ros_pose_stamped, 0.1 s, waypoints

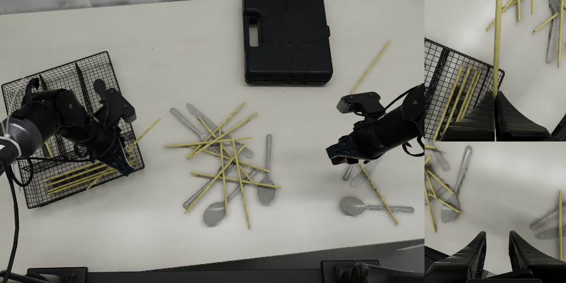R 247 -283 120, -1 29 -96, 26 -92 -28, 25. L 263 165 110, 0 -28 -96, -75 -63 19, 4. Camera -2 0 849, 37 -3 -93, -3 -100 2
right_pose: {position: {x: 0.2473, y: -0.2832, z: 0.1197}, orientation: {x: -0.980, y: -0.132, z: -0.015, w: 0.147}}
right_gripper: {position: 0.0253}
left_pose: {position: {x: 0.2631, y: 0.1648, z: 0.1101}, orientation: {x: 0.902, y: -0.407, z: 0.057, w: 0.130}}
left_gripper: {position: 0.0035}

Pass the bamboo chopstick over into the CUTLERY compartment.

right_pose: {position: {x: 0.2363, y: -0.3230, z: 0.1097}, orientation: {x: -0.984, y: -0.163, z: -0.009, w: 0.076}}
right_gripper: {position: 0.0262}
left_pose: {position: {x: 0.2641, y: 0.2048, z: 0.1001}, orientation: {x: 0.872, y: -0.482, z: 0.040, w: 0.067}}
left_gripper: {position: 0.0000}
